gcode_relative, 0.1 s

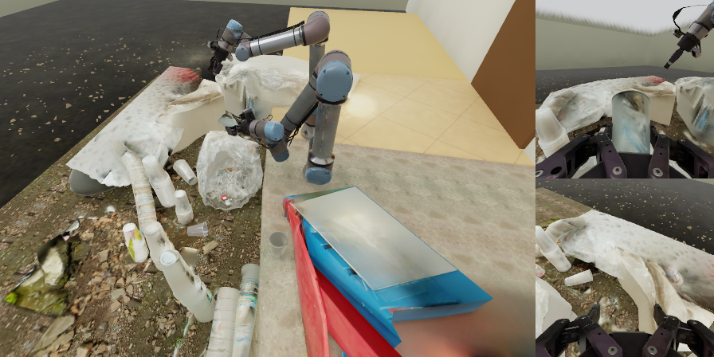R 632 -313 493, 53 15 -83, 38 -92 7, 87. L 437 133 431, 72 -60 -35, -64 -77 -1, 61. Camera 192 1258 1171, 5 -72 -69, -100 -6 0

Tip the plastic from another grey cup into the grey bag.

T1 G91 G1 X0.0 Y0.0 Z0.0 A0.0 B0.0 C0.0 S87.6
T2 G91 G1 X0.0 Y0.0 Z0.0 A0.0 B0.0 C0.0 S19.8
